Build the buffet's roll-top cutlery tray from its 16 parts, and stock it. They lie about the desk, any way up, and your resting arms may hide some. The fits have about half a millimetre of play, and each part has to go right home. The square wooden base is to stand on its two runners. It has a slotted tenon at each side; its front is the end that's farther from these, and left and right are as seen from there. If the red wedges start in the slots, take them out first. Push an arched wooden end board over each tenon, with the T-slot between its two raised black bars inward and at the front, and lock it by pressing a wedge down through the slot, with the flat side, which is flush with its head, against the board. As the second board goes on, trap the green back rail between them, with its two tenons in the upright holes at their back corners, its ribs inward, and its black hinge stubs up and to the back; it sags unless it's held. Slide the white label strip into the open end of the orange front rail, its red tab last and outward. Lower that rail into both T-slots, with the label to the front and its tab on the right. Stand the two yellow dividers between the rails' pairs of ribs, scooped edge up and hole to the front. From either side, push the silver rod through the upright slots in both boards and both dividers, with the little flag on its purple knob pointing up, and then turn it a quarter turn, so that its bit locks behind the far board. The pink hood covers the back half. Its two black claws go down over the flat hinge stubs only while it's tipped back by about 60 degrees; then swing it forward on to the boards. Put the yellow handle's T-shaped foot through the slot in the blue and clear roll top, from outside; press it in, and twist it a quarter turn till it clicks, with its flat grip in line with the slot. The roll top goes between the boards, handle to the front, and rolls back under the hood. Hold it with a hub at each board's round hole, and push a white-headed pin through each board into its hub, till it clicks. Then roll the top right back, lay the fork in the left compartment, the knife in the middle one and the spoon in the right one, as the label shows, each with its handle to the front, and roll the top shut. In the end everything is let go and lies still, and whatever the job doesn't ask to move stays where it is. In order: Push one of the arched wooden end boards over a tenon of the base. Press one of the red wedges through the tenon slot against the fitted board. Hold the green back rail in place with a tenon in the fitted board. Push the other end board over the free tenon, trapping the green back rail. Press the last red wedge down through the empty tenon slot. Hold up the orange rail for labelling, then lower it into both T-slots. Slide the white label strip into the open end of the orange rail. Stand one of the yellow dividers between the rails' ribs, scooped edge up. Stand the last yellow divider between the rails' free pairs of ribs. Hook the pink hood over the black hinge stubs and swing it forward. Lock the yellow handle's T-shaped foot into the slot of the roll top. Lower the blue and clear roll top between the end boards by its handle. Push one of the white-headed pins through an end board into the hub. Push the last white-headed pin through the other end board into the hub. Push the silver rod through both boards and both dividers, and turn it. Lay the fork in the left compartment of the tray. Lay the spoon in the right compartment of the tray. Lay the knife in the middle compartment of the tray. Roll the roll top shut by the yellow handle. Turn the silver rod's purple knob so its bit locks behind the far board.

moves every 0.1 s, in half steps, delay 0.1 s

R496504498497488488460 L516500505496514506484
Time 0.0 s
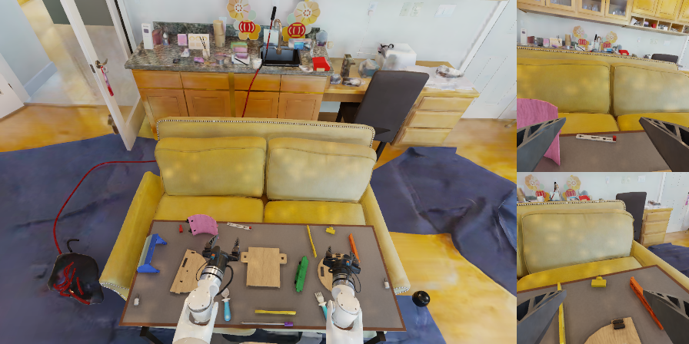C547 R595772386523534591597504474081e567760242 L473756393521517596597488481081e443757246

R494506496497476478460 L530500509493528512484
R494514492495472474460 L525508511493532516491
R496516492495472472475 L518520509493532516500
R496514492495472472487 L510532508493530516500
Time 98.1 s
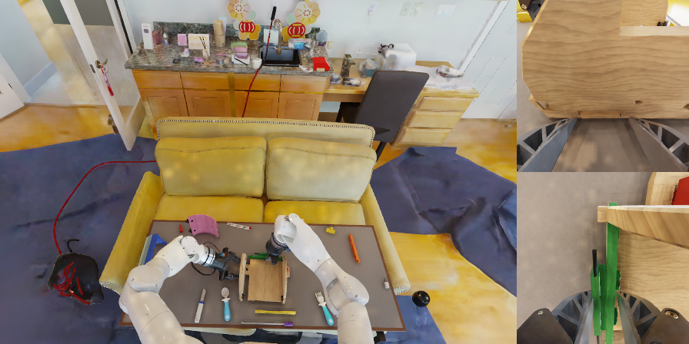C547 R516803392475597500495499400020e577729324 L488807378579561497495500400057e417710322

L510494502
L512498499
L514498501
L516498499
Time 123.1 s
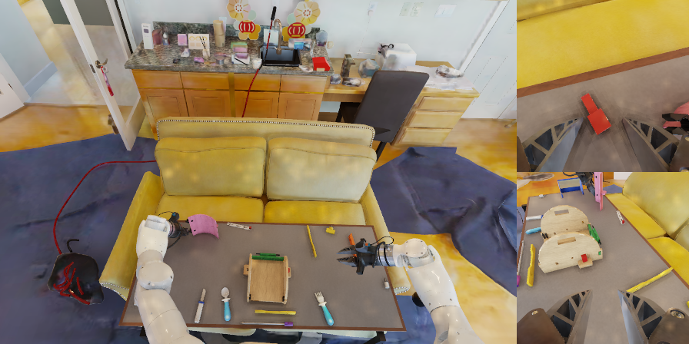C547 R589762373428564527535500594025e631700277 L409810429513587548597500474043e425714327

L500500502500500500460
L498500502500500500472
L500500500500502500481
L498500500500500502481e494498496
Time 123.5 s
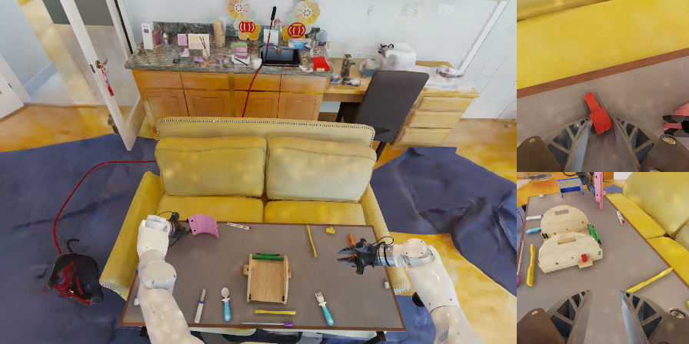C547 R589762373428564527535500594025e631700277 L409810430513587548596500474020e426715327

L500500500500500500481
hold
hold
hold
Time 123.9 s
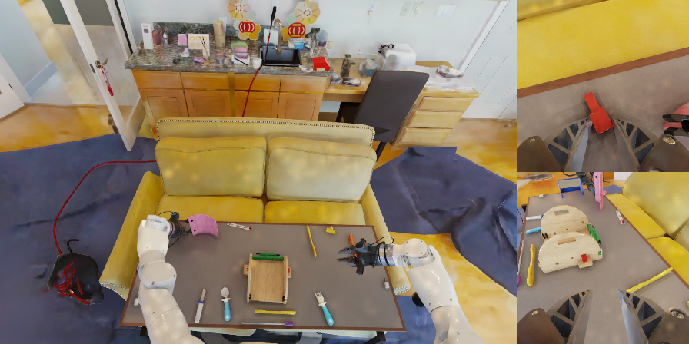C547 R589762373428564527535500594025e631700277 L409810430513587548596500474020e425714327

hold
L505496484
L511490467
L524492447
L535492442
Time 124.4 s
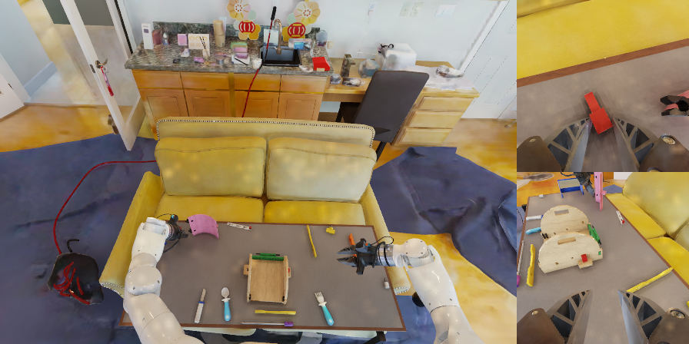C547 R589762373428564527535500594025e631700277 L408809425512587548597501474020e416710321

L535496436
L531494439
L531496437
L529498435
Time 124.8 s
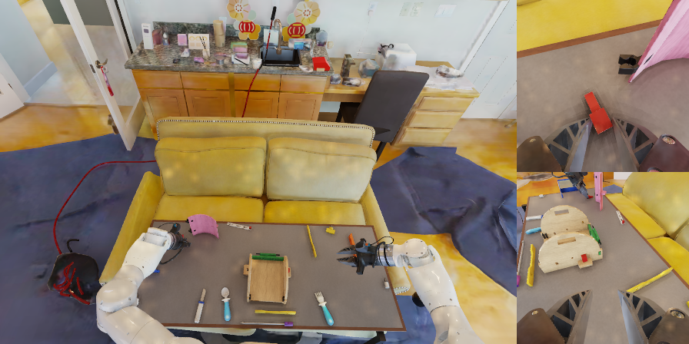C547 R589762373428564527535500594025e631700277 L414809413513587548597500474020e404706309

L524502451
L519506467
L509504484
L502500494
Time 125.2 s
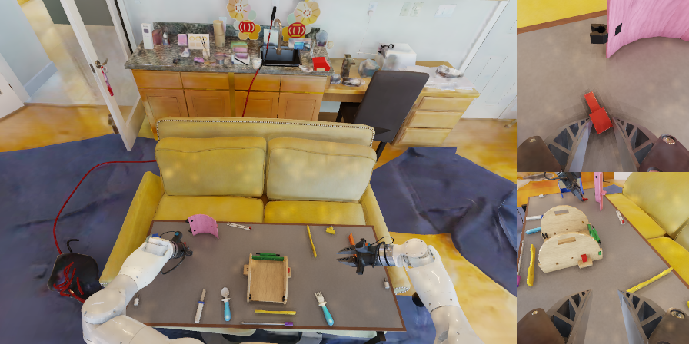C547 R589762373428564527535500594025e631700277 L418810404513587548596500473020e400704302

hold
hold
L498498498500500500523
L498498498500500500523
L500498500500500500518
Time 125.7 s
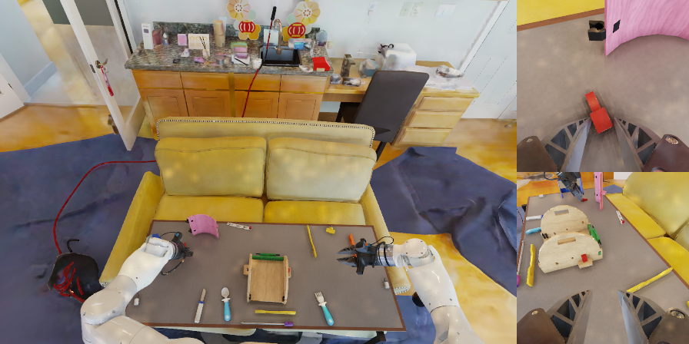C547 R589762373428564527535500594025e631700277 L418810403513587548596500473031e399704302

hold
hold
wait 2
L500488492
L497476486
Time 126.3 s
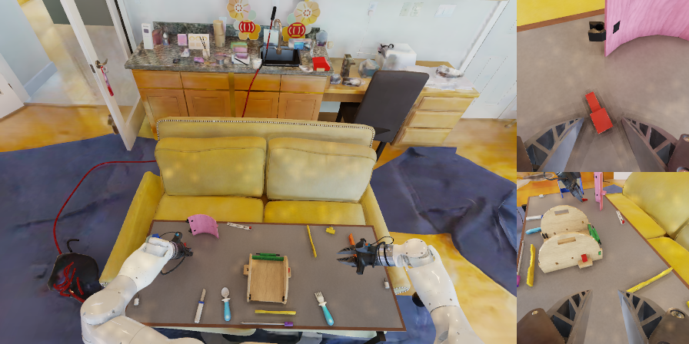C547 R589762373428564527535500594025e631700277 L418809403514587548596500473041e399703301

L491452474
L491432468
L495454482
L502484498
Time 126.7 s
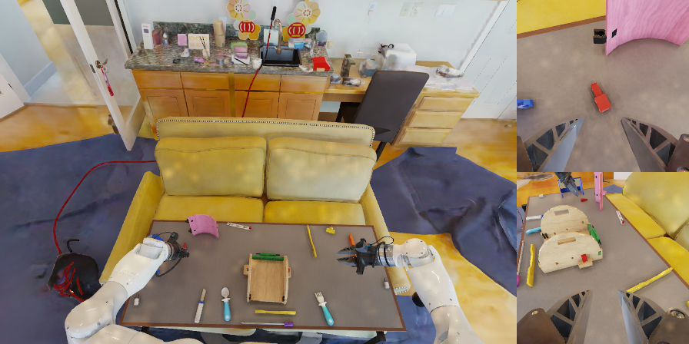C547 R589762373428564527535500594025e631700277 L416800398513587547596500474041e396700294

hold
hold
hold
L496498500505512512495
L494498502507524522495
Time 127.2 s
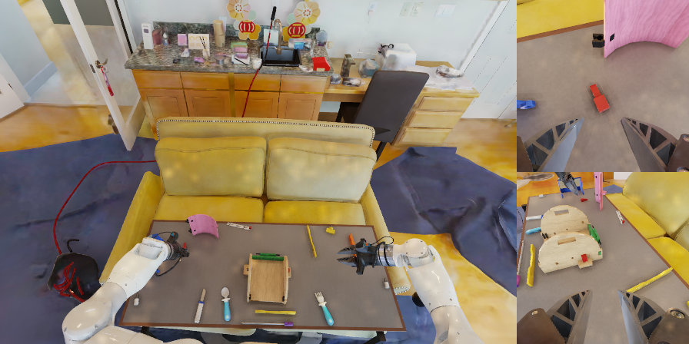C547 R589762373428564527535500594025e631700277 L416799398513587548596502472040e395699293

L500498500509528524500
L500500502509528524500
L500500500507530524500
L502500500507530524500
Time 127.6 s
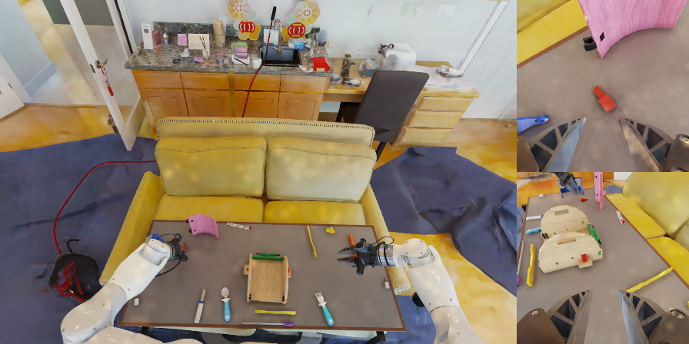C547 R589762373428564527535500594025e631700277 L415799398507586551586520454037e395698292

L502500500507530522500
L504500498507530522500
L504498498507530522500
L508500498505530522500
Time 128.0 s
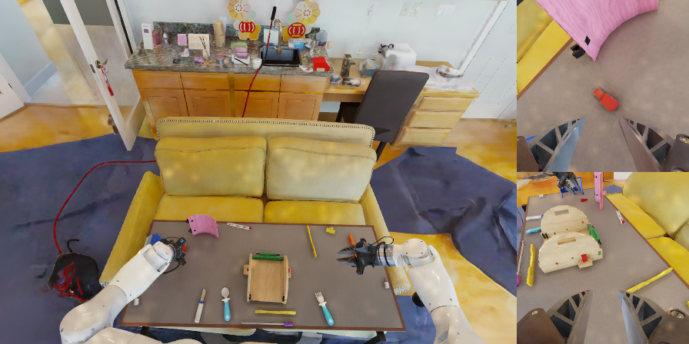C547 R589762373428564527535500594025e631700277 L415799399504584555569537438037e395698292

L506500498505530522500
L508500498505532522500
L508502494503532522500
L508500494503530522500
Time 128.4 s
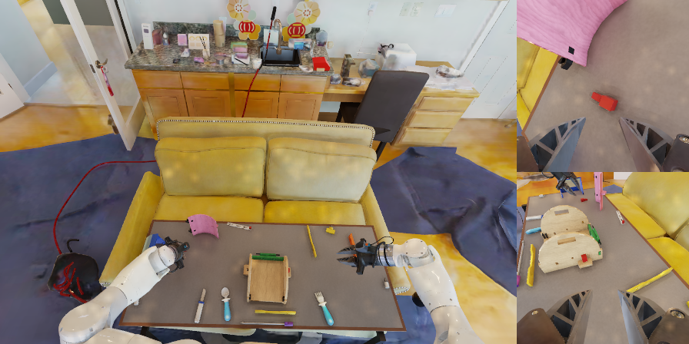C547 R589762373428564527535500594025e631700277 L415799398503582557546549426037e394697291

L508500496503530522500
L510500494503532522500
L510500494503532522500
L508500492503530522500
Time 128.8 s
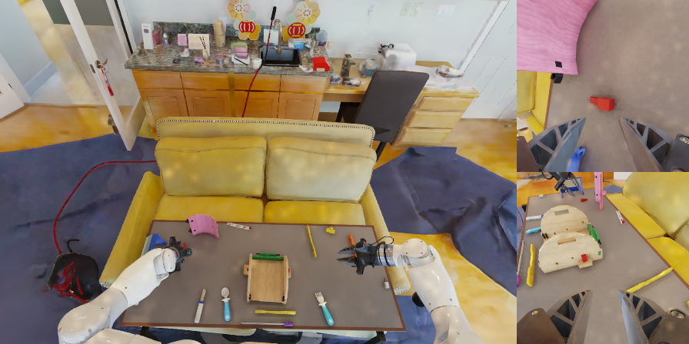C547 R589762373428564527535500594025e631700277 L417798397502581558519557420037e394697290

L508500492501530522500
L508502492501530522500
L508500494501530524500
L508502490501530524500
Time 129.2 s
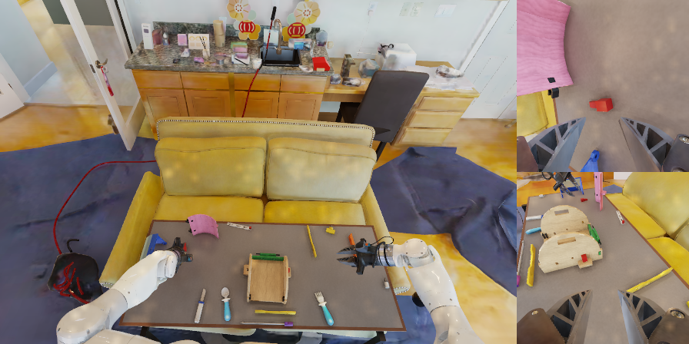C547 R589762373428564527535500594025e631700277 L418798396501581559491559420037e394697290

L510500492501532524500e498506490
L506502490499530524500
L506498492501528522500
L506498494501530524500
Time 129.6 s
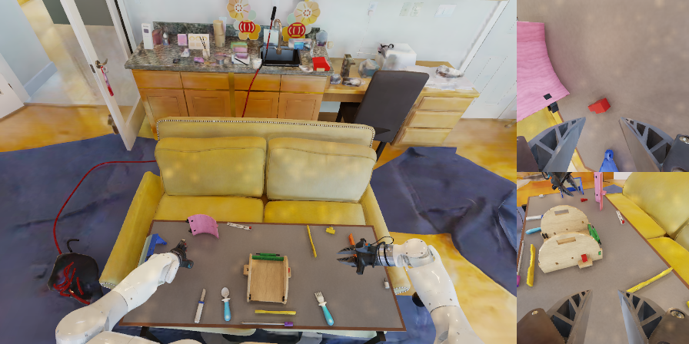C547 R589762373428564527535500594025e631700277 L419798395500580560463555425037e394697288

L504502490501530524500
L506500492501528524500
L504502492499528526500
L506500494501528526500
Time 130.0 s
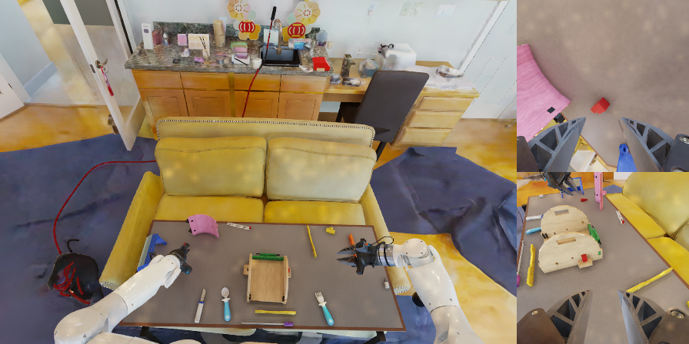C547 R589762373428564527535500594025e631700277 L419798393497579561438547436037e393697288

L504502494501528526500
L504502492501528526500
L500502494501528528500
L502502496501526528500
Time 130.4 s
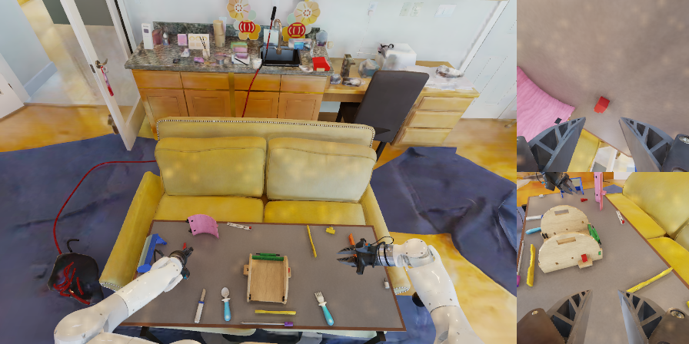C547 R589762373428564527535500594025e631700277 L419798393494578563419533452037e393697288

L504502498501526528500
L508502498503528526500
L506502498503526526500
L504504498503524528500
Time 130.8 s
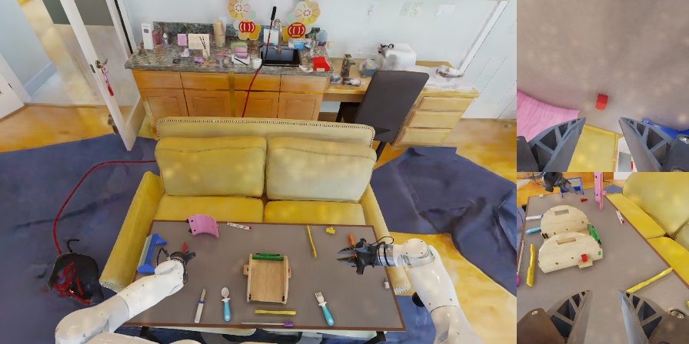C547 R589762373428564527535500594025e631700277 L418797393491574566406515470037e393697288

L504510502503518520500
L506518504500510510500
L500518506500506506500
L500514508500506506500
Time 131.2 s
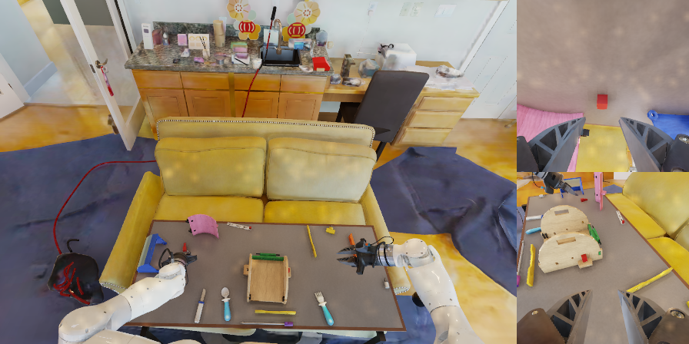C547 R589762373428564527535500594025e631700277 L419799394489571569402504480037e394698290

L500516506500506506500
L502514506500504506500
L500510500
L500504500
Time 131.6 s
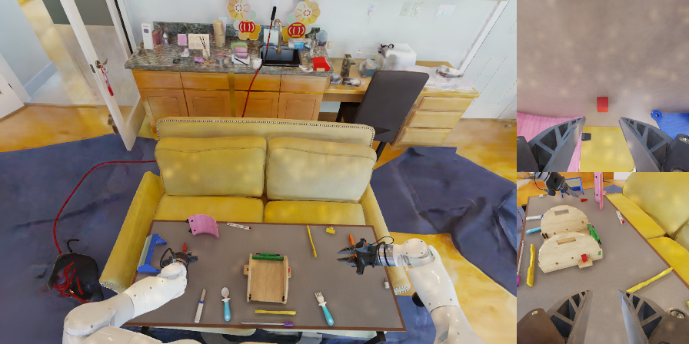C547 R589762373428564527535500594025e631700277 L419801396488571570401500483037e395699292

hold
hold
L502504498
L502504498
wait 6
L495516518
L490532535
